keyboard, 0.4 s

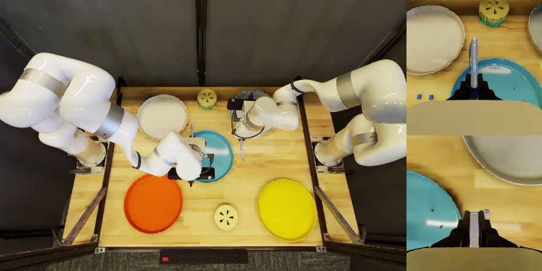R 172 917 358, -9 100 4, 100 9 2, 10. L -41 881 333, -1 79 61, 100 1 0, 10. Camera 1015, 0 93 37, 100 0 0

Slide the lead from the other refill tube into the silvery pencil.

R> d40 f51 s20 k7 l4 x5 L> x6
